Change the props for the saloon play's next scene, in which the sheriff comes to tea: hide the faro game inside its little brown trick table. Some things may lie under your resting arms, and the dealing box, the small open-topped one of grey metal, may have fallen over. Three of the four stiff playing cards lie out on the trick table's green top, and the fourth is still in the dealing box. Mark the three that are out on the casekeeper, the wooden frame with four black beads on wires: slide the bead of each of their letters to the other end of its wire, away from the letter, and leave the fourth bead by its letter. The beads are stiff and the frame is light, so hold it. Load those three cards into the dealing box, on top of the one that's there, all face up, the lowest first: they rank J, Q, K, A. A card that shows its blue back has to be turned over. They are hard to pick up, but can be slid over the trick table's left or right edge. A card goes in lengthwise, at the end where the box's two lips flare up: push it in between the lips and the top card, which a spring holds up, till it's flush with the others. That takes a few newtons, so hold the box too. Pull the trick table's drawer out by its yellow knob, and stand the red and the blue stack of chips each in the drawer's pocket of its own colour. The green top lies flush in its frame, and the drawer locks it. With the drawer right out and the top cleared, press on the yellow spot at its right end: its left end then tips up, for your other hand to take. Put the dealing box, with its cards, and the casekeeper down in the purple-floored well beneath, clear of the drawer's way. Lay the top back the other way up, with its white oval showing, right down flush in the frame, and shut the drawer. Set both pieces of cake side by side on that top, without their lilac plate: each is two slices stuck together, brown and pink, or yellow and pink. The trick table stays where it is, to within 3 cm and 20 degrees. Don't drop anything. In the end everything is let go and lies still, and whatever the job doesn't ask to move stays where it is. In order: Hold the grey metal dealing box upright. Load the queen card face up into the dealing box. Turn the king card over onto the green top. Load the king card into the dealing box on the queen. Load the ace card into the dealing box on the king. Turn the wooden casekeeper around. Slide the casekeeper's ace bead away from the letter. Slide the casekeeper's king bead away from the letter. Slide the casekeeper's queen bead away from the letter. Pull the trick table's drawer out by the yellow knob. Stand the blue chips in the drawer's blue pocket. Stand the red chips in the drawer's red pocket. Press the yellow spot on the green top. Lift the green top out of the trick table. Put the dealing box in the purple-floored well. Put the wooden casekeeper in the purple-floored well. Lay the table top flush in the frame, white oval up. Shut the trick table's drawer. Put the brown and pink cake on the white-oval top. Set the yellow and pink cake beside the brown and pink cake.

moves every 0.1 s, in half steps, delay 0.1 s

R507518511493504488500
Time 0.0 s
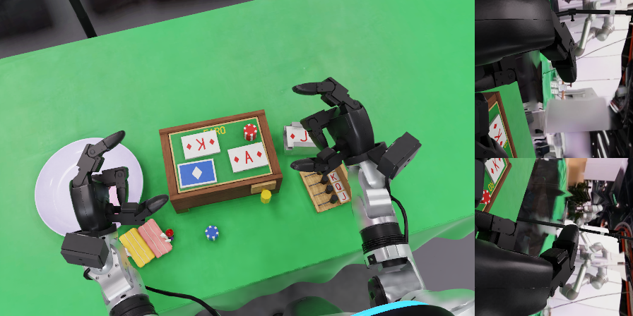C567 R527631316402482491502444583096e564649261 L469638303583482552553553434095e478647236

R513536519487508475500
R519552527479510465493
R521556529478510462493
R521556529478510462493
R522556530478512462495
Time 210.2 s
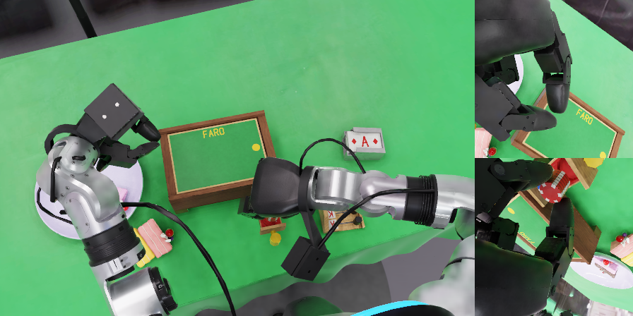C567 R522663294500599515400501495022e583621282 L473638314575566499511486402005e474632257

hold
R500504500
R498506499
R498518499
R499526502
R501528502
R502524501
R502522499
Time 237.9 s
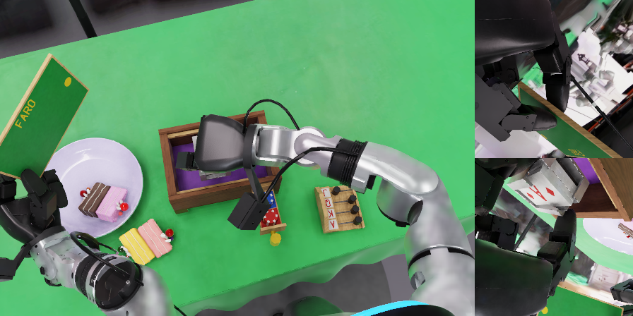C567 R496661315479592532403484483054e560622291 L429635301532427560588499452005e473631257

R484490506503496509490
R488482507503498509490
R488478507504498507490
R488478505502498509490
R488478507502500509490
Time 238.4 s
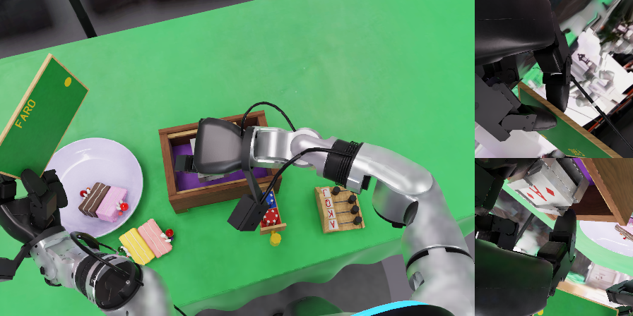C567 R496663315478592532403484481054e559623291 L429635301532427560588499452005e473631257

R488476507502500509490
R490480505502502507490
R493484504500500506490
R496490501
R498496499
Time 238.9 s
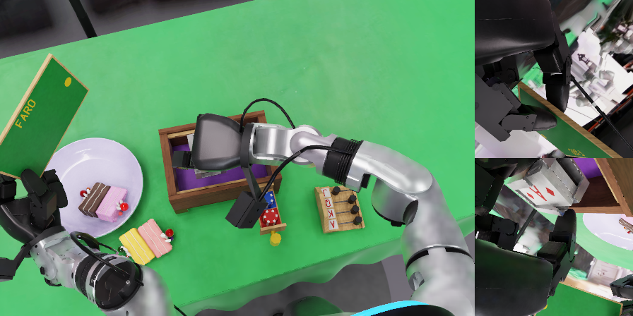C567 R494660316475591533404481481054e558622291 L429635301532427560588499452005e473631257

hold
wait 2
R499514498500504500490
R499526496498508499490
R501536498498508499490
R502540499
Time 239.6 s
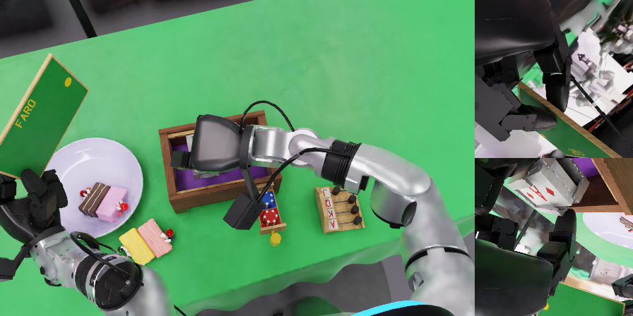C567 R494662316475591533404479484054e558623291 L429635301532427560588499452005e473631257

R504542501
R504544499
R504542499
R505538497
R507534498
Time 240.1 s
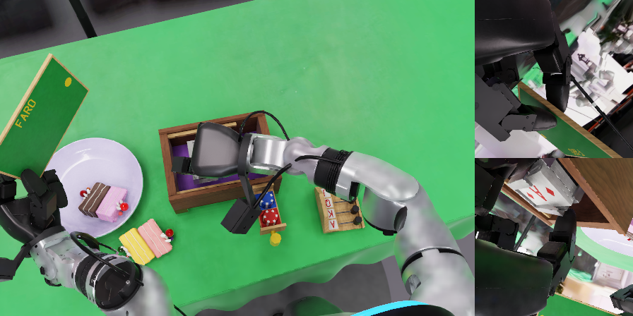C567 R493668316474591533404478485054e555626289 L429635301532427560588499452005e473631257

R507526496
R506524495
R504524495
R506528495
R506530493
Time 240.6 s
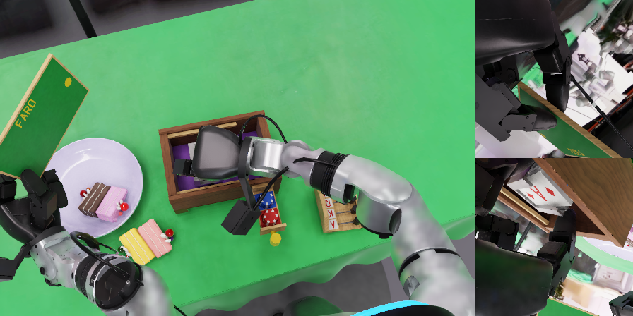C567 R493672316474591533404478486054e554627289 L429635301532427560588499452005e473631257

R506524493
R506518493
R506514493
R504514493
R504514493
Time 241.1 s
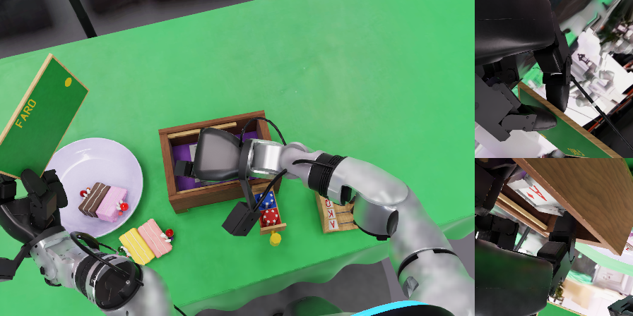C567 R493673317475591533403478486054e553628288 L429635301532427560588499452005e473631257

R504512493501496496514
R502508492501498496513
R501506496501498498510
R501506496499500498506
R504506499499500498506
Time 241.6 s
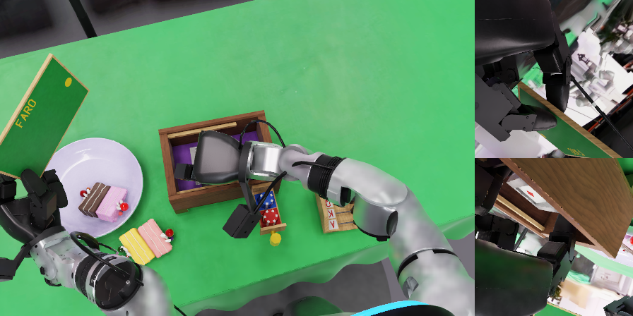C567 R493674316475591533403479484056e553628288 L429635301532427560588499452005e473631257

R502502499499500498506
R502502499501500498505
R502502501501500498505
R500500500500500500505
R502500501500500500505
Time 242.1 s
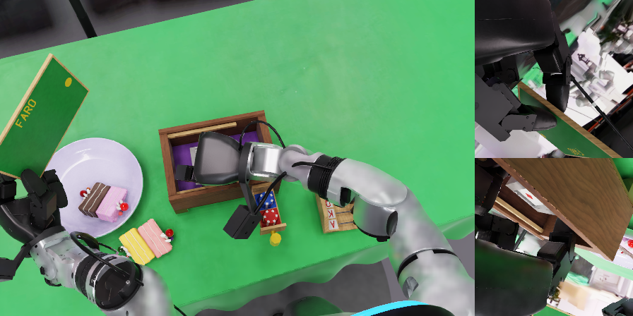C567 R494675315476591533403480484057e553628288 L429635301532427560588499452005e473631257

R499500502500500500505
R500482500500500500505
R502464501500500500505
R497446497499500502505
R490434499501500504505
R489434497500500506505
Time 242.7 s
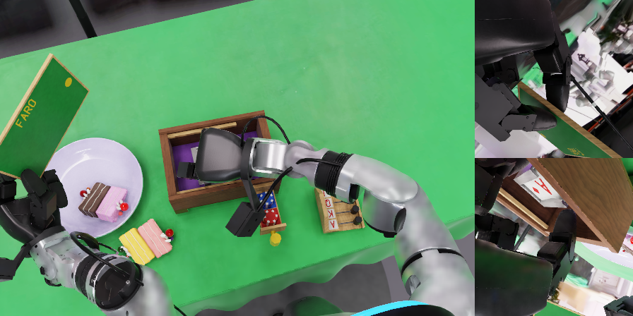C567 R495670316478592533403482484057e556626289 L429635301532427560588499452005e473631257

R490436497498500506505
R492456498499500504505
R492474500499500504505
R499490510500512513496
R504496520502524521500
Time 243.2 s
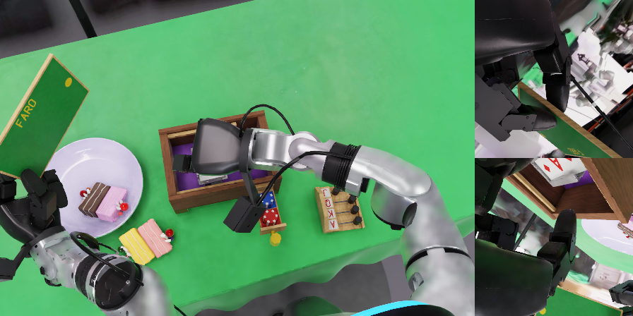C567 R495663315477592533403482485057e559624290 L429635301532427560588499452005e473631257

R507500525502530528493
R508498529506532529494
R508496529507530527489
R507496527505526525490
R506494523504522520493
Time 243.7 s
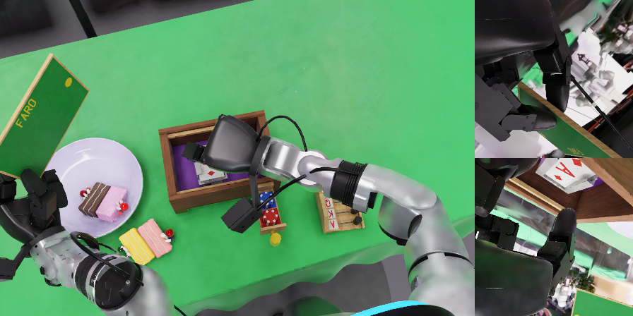C567 R497666319471587539406466505050e562630287 L429635301532427560588499452005e473631257

R502492515504514514500
R502494513503512511491
R500496513504514514492
R502500513504516516494
R506500516504516516500
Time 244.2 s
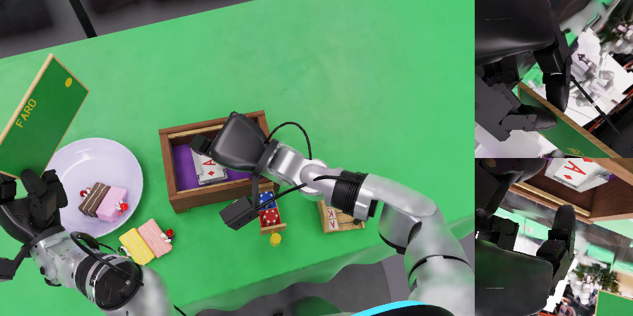C567 R498667322467584544411457516040e563633285 L429635301532427560588499452005e473631257

R504496514503510509500
R500494508503506505500
R499494504
R498494501
R498494501
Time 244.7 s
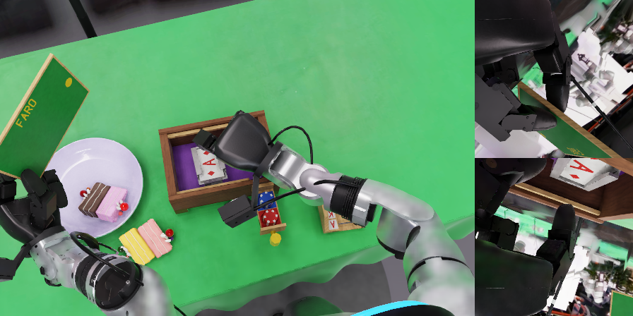C567 R499667323467582547414453521040e563634284 L429635301532427560588499452005e473631257

R498494501
R498496499
hold
hold
hold
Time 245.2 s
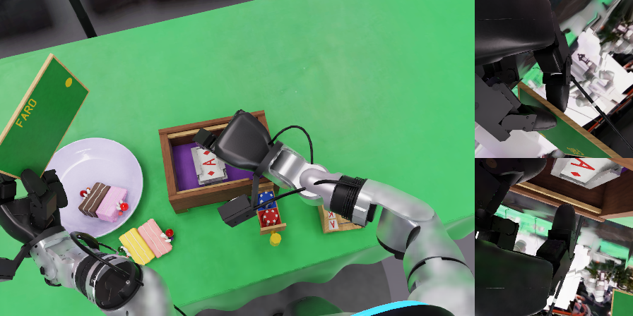C567 R499667324466581547414453521040e562634283 L429635301532427560588499452005e473631257

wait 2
R498512499
R498524499498498501500
R501536502
R504544501
R504532499
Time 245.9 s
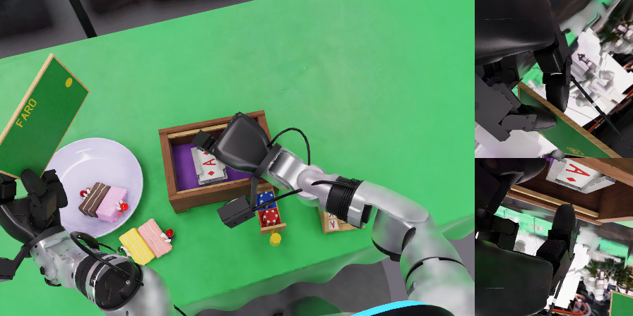C567 R498670324464581547415451520040e561635283 L429635301532427560588499452005e473631257

R506518500
R495508496
R485508493
R478508496
R476504495
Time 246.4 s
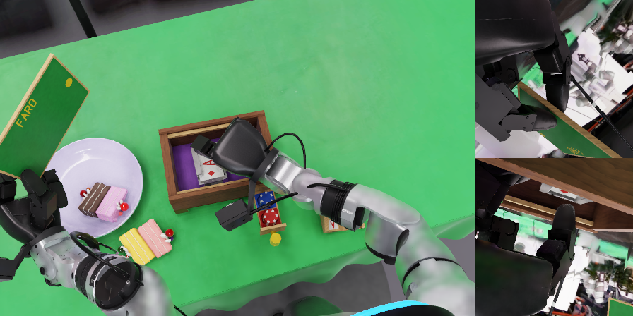C567 R496673323465581546415451521040e558636282 L429635301532427560588499452005e473631257

R475502494
R475502494
R474504496
R476504497
R476506495
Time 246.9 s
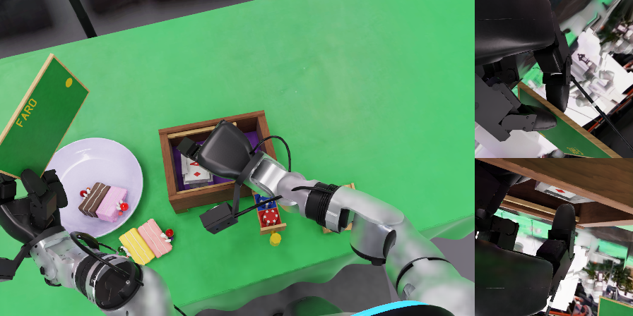C567 R490673322465581546415451521040e553636282 L429635301532427560588499452005e473631257

R476504495
R484504497
R490502497
R493500494
R493500494
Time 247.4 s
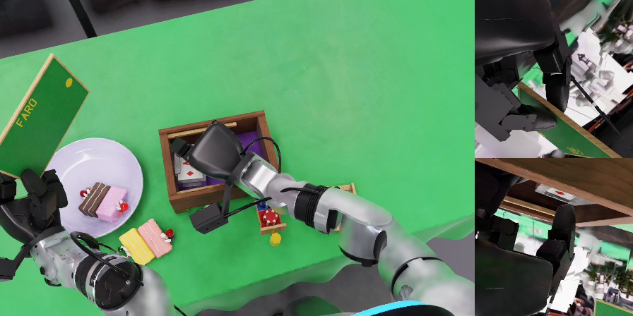C567 R488673322466582547415452523040e549636282 L429635301532427560588499452005e473631257

R504500495
R513500498
R510478495
R509462497
R504448495
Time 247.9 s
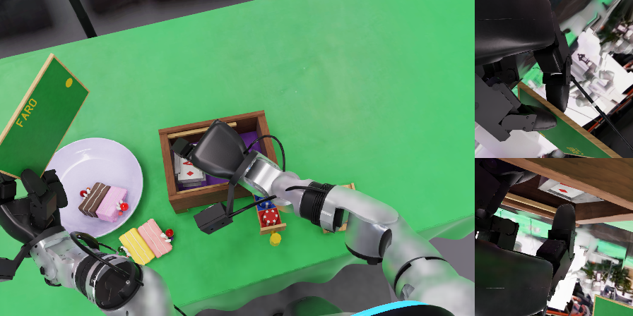C567 R489671322465582546415452520040e552636282 L429635301532427560588499452005e473631257

R499444496
R501462498
R499478502
R499490504
R503494505
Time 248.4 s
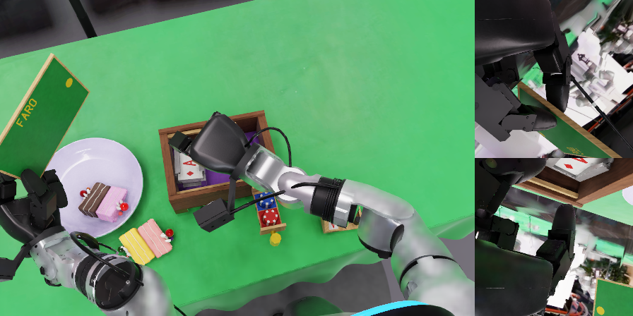C567 R489664321465582545414452520040e556634284 L429635301532427560588499452005e473631257

R503494505
R501494504
R501498504
R501498504
hold
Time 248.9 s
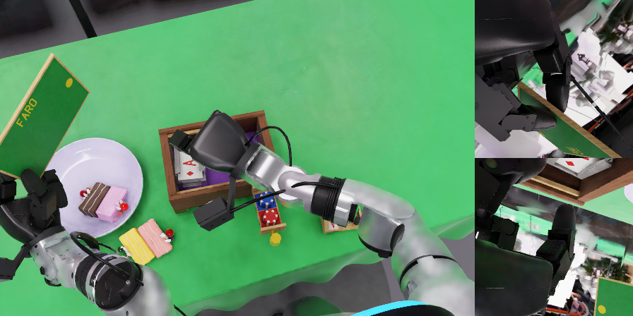C567 R489663321465582546415452520040e557634284 L429635301532427560588499452005e473631257

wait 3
R526490491502498494500
R551482484501496490500
R564472469500492487500
R560468461498490487500
R558466461497490489500
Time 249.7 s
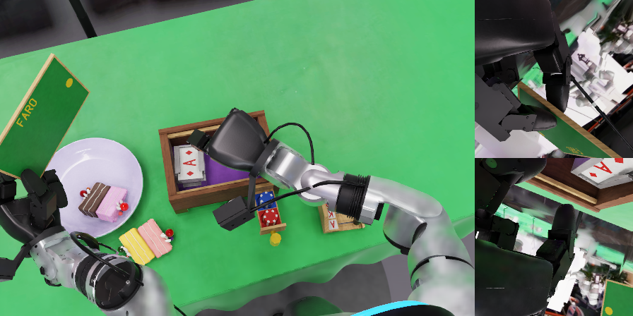C567 R499660320471584546411459519040e566632284 L429635301532427560588499452005e473631257

R561474462497492489500
R566482461495492488500
R565484463495490488500
R565498465495490488500
R565512465496490486500
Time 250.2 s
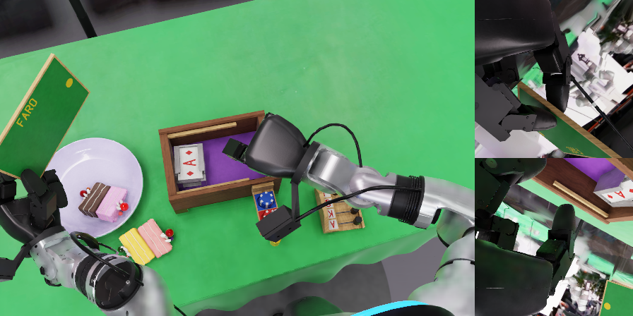C567 R516655314479587544406470515040e581626281 L429635301532427560588499452005e473631257

R564520467495492488500
R562530468497492489500
R559540470497494491500
R558546474497494489500
R558550474497492489500
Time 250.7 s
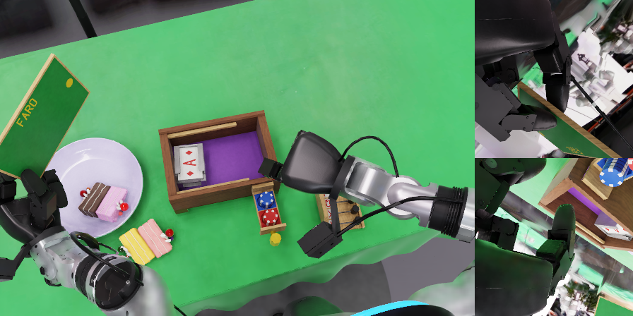C567 R530661308486590542403480512039e591620275 L429635301532427560588499452005e473631257

R555550477497494489500
R552548480497496489500
R543540483497496491500
R531530486496498493500
R527526487496498493500
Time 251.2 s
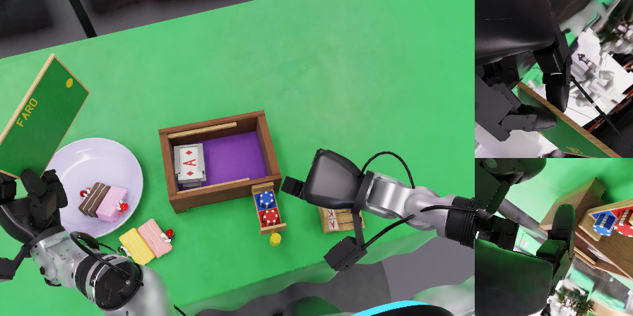C567 R540668305490591541401486508039e595618272 L429635301532427560588499452005e473631257

R527526487496500493500
R527526487498500493500
R525524487497500495500
R524522488497500495500
R524520490495500494500
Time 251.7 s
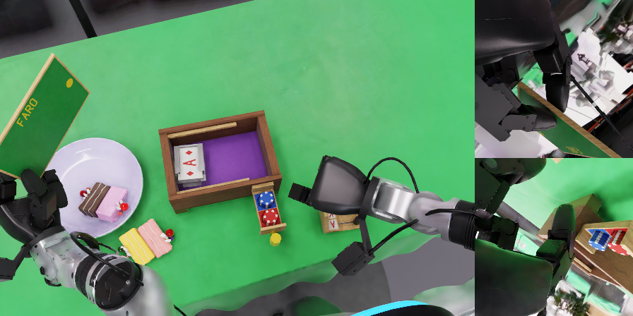C567 R543672304492591541401488507039e595618271 L429635301532427560588499452005e473631257

R524520488495500494500
R523520486495500494500
R518518489497500495500
R514514489
R511512491
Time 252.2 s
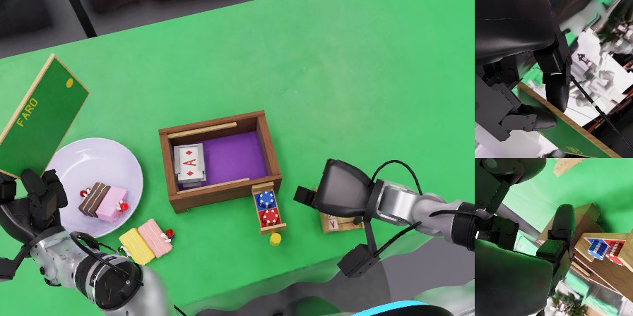C567 R546673304494591541401490506039e596618270 L429635301532427560588499452005e473631257

R511510491
R511510491
R509510490
R508508494
R505504497
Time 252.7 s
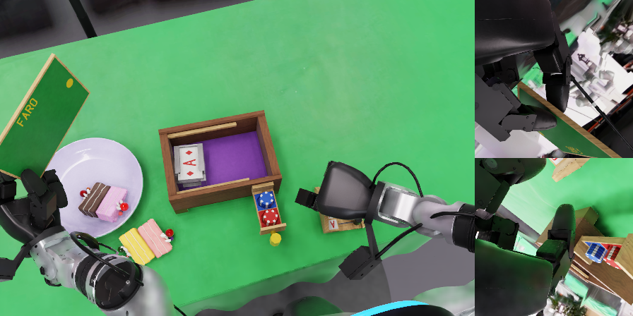C567 R547674303494591540401491506039e596618270 L429635301532427560588499452005e473631257

R504502499
hold
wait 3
R501514498
R501524498
R502526501
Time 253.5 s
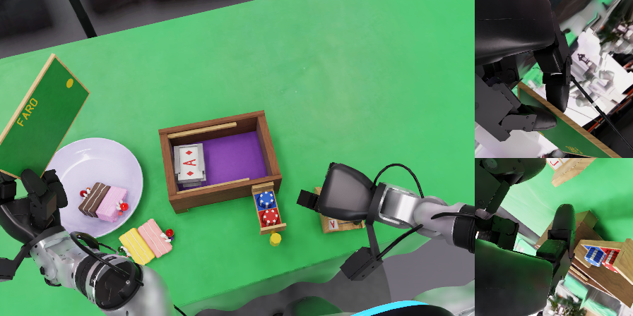C567 R547676302495592539401492507039e596618270 L429635301532427560588499452005e473631257

R501516502
R501514502501500498500
R500514500
R498516499
R498516499500502500500
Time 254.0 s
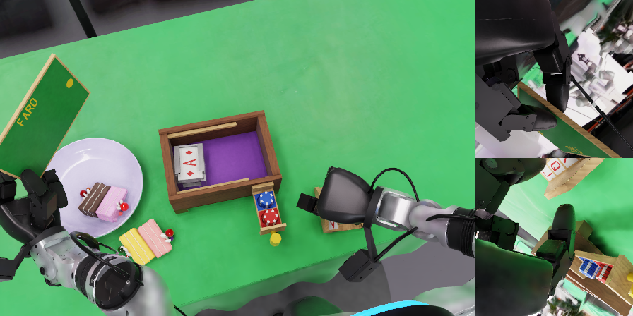C567 R548680302496592539401493507039e595621270 L429635301532427560588499452005e473631257

R498518499
R500512500
R500506500
hold
R498500499499500502462
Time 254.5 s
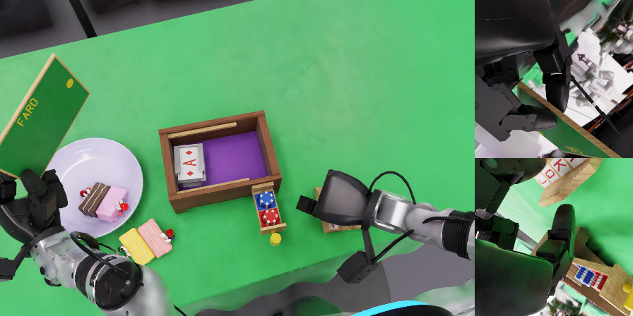C567 R548682302497592539401493508039e594622270 L429635301532427560588499452005e473631257

R498500501499500502462
R498500499500500500476
R498500499500498500493
hold
hold
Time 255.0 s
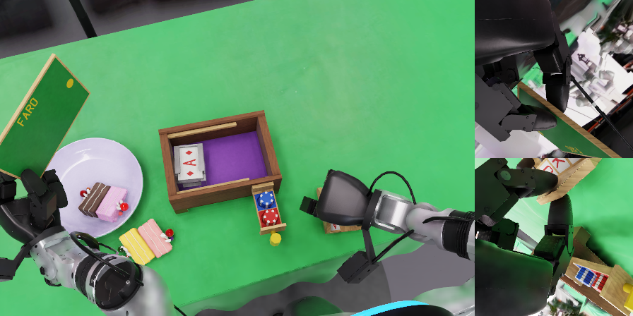C567 R548682302496592539401493508008e594622270 L429635301532427560588499452005e473631257

hold
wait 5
R498472501
R496444501
R468414509499498504497
R441400522500498508497
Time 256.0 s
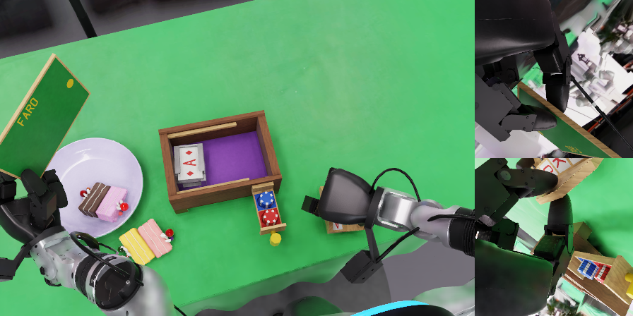C567 R548677302497592539400494506007e595619270 L429635301532427560588499452005e473631257

R422396529497496510497
R422396529498496508497
R417400534498496508497
R412406534497494510497
R418436536497496510497
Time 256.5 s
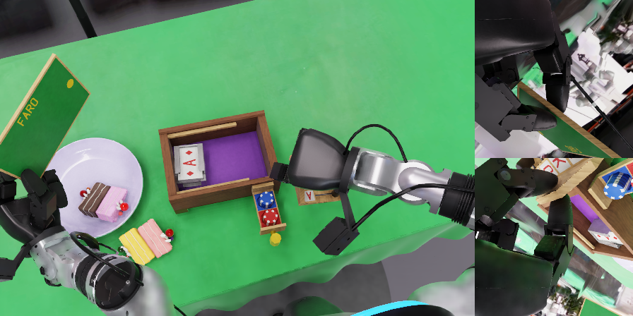C567 R530656309490592538401488501007e591615278 L429635301532427560588499452005e473631257

R430464540496500507497
R434478541498500506497
R457484533
R459498532499502504497
R455504532499500504497
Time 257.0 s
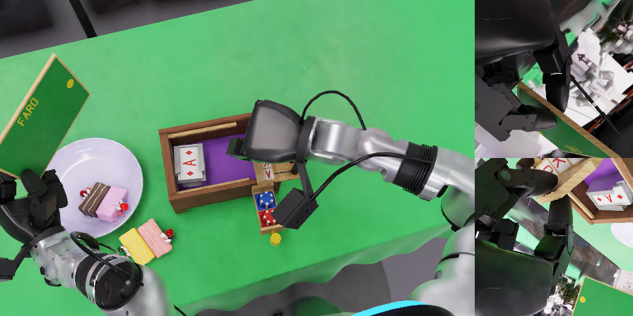C567 R515650315484592536401484498007e578618287 L429635301532427560588499452005e473631257

R446502534500500506497
R461500534503502505497
R471498529503502505497
R476500524503500505497
R482500520
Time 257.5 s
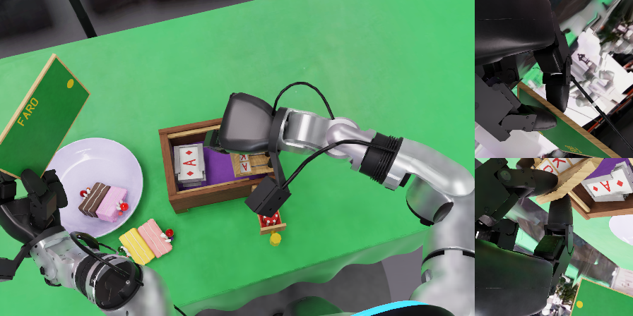C567 R505653320482592534402482497007e569620290 L429635301532427560588499452005e473631257

R485500516
R485498514505502506497
R485496514505500506497
R485496514503500505497
R487498515
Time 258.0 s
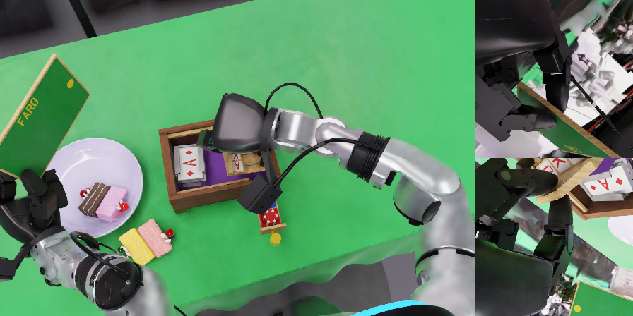C567 R503656321480592533402480496007e565621291 L429635301532427560588499452005e473631257

R488494513
R493488510
R495484509505502504497
R494484507505502504497
R494484507
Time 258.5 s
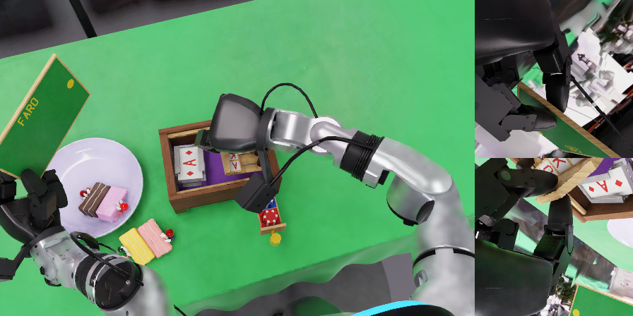C567 R502657322480592533402481496007e563621291 L429635301532427560588499452005e473631257

R496486507
R496486505
R496488505
R499492504
R499496502
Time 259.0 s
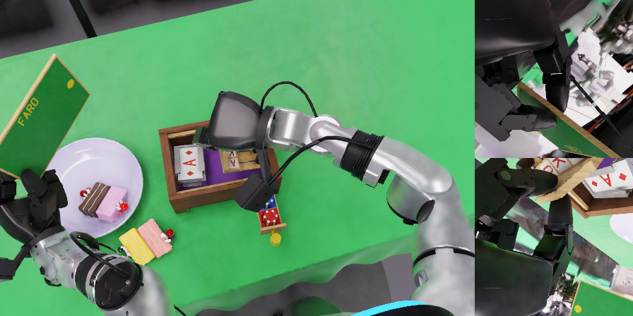C567 R501656322479591535402479496007e563621291 L429635301532427560588499452005e473631257

hold
hold
hold
hold
R498514501499498498497
R496528501499498496497
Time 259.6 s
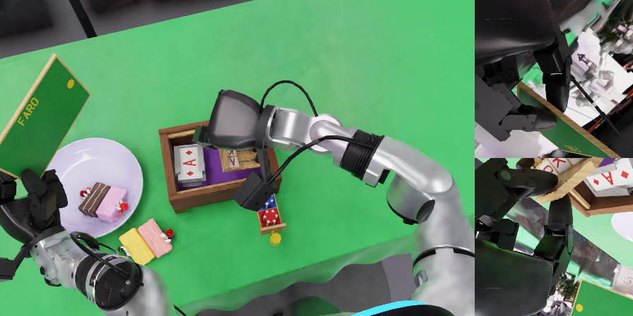C567 R501655323479591535402479496007e563621291 L429635301532427560588499452005e473631257

R497536503
R499540502
R502542501
R504546499
R505546497
